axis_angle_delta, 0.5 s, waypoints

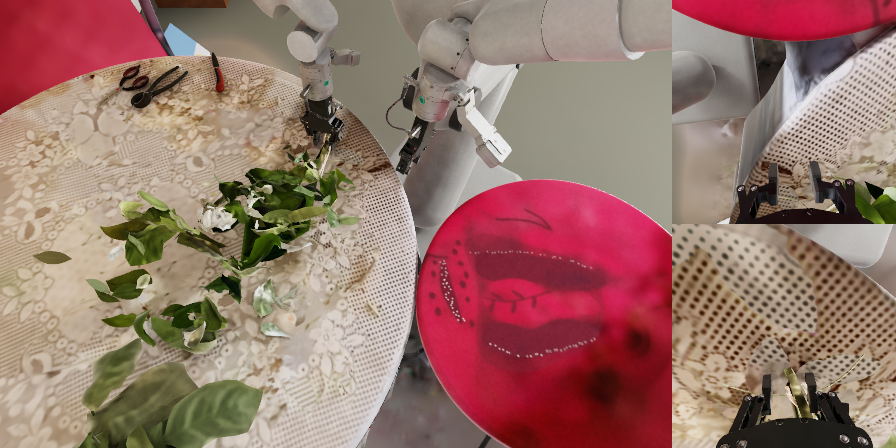R 258 -139 27, 5 4 -100, -19 98 3, 31. L 248 68 91, 11 -11 -99, 99 0 11, 29. Camera 739 307 801, -37 -34 -87, -59 80 -6

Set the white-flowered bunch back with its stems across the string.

right position: -0.3 0.0 -0.6; rotation: 0.26 0.75 -0.61 0.6; gripper: 5.4
left position: 0.0 0.0 0.0; rotation: -0.71 -0.26 0.66 0.1; gripper: 3.0
